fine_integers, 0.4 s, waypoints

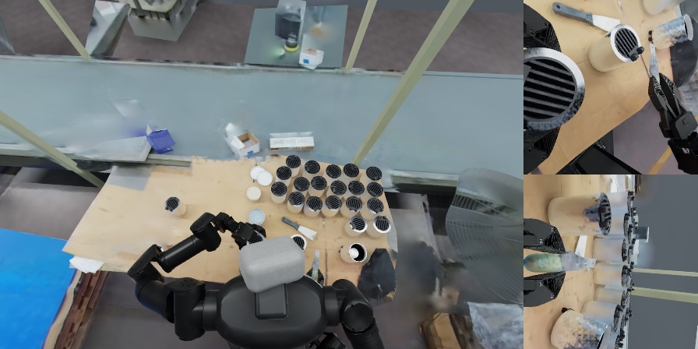R 130 -217 81, 95 -25 -21, -24 -97 6, 24. L 244 29 123, -29 -57 -77, -84 53 -8, 81. Camera 29 7 1345, 43 0 -90, -3 -100 -2
12986,-21651,8056,22892,-2247,18322,2383,24412,2877,12334,11862,-22256,5216,8120

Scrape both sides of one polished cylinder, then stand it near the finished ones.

15053,-16284,12824,20329,183,20967,0,31903,1594,17893,16056,-17915,9196,3953
